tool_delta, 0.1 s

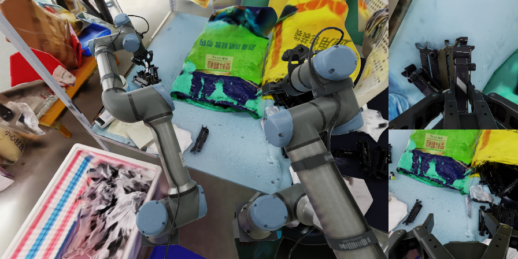R 293 591 507, -4 87 49, 100 1 6, 88. L -297 890 976, 20 98 5, 96 -20 21, 22. Camera 1013, -2 86 51, 100 2 0

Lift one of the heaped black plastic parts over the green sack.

L465536491490493503478
